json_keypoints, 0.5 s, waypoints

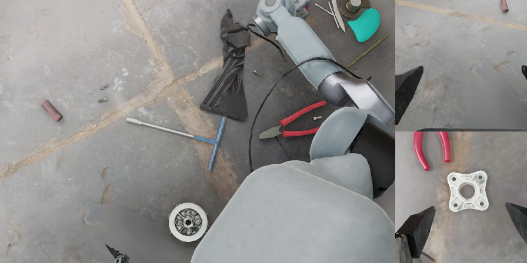R 271 -634 53, -8 -30 -95, -96 27 0, 79. L 304 211 234, 81 -12 -58, -14 -99 1, 101. Camera 109 41 1453, 14 -19 -97, -81 -59 0
{"right": {"points": [280.3, -598.0, 166.5, 318.3, -647.7, 52.7, 222.9, -620.9, 52.3]}, "left": {"points": [207.0, 226.2, 303.8, 295.0, 151.2, 235.1, 312.6, 271.3, 233.7]}}

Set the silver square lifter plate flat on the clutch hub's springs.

{"right": {"points": [275.9, -612.8, 136.3, 309.6, -661.2, 22.6, 223.1, -636.8, 22.1]}}
